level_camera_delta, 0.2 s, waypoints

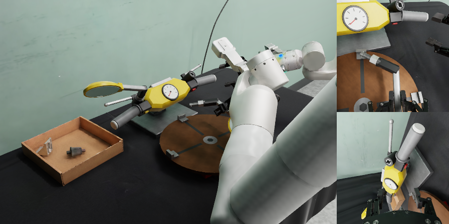R 182 459 1031, -91 34 25, 34 94 -8, 55. L 164 492 879, -18 71 68, 86 -22 45, 13. Camera 613, 0 50 87, 100 0 0

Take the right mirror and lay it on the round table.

R497517529491509502501 L506513503494500506487
